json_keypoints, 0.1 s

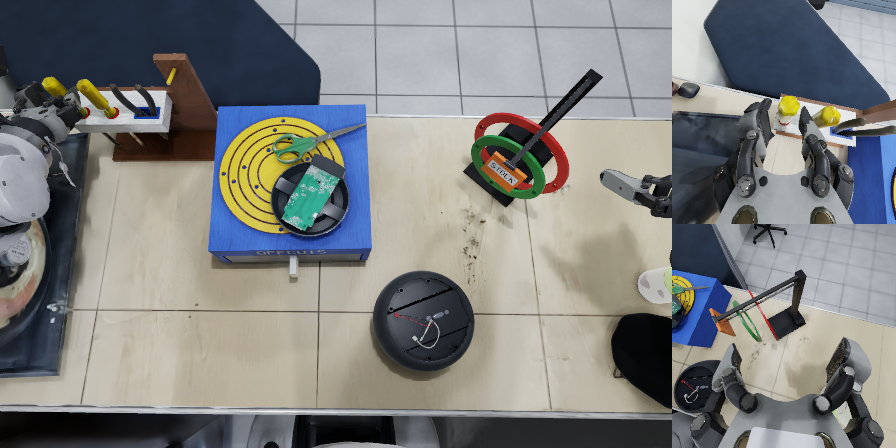R 457 -348 296, 79 22 -58, 27 -96 0, 121. L 600 476 201, 85 16 -50, 22 -97 6, 34. Camera 240 37 753, 28 0 -96, 1 -100 0
{"right": {"points": [362.6, -373.8, 365.6, 438.3, -280.2, 295.9, 475.6, -415.7, 296.1]}, "left": {"points": [498.1, 456.9, 260.7, 606.2, 449.9, 202.4, 594.3, 502.8, 199.2]}}

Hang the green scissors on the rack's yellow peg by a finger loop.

{"left": {"points": [497.8, 457.1, 262.0, 605.9, 449.8, 203.7, 593.9, 503.1, 200.5]}}
